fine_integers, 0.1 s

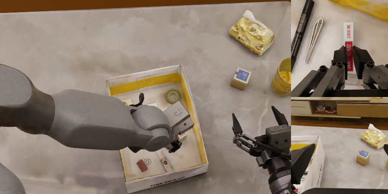R 414 -209 252, 96 14 -26, 14 -99 -2, 98. L 415 -39 36, 17 -30 -94, -87 -50 0, 13. Camera 106 65 1064, 40 -2 -92, -5 -100 0
41409,-20933,25157,-24062,-1505,-18479,9840,41507,-3897,3632,25366,-14652,4507,1314

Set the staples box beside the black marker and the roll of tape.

41409,-20933,25157,-24062,-1506,-18479,9840,41545,-3871,4687,25366,-14652,4507,0
